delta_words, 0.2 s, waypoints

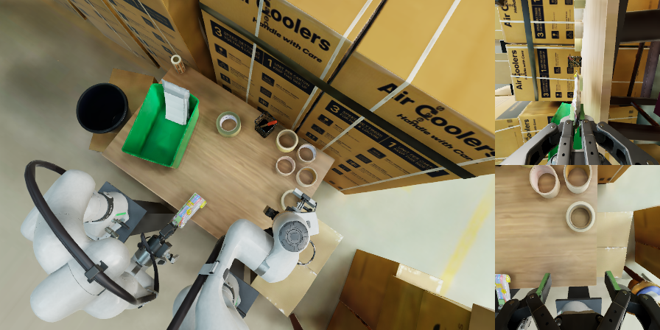R 124 954 -25, 6 99 8, 82 0 -57, 85. L -301 1156 -28, 65 0 76, 1 100 -1, 4. Camera 1201, 0 98 18, 100 0 0

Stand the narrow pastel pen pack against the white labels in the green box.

R right 0 open 1 L up 2 near 1 tipaway 1 ccw 1 tipleft 1 close 4
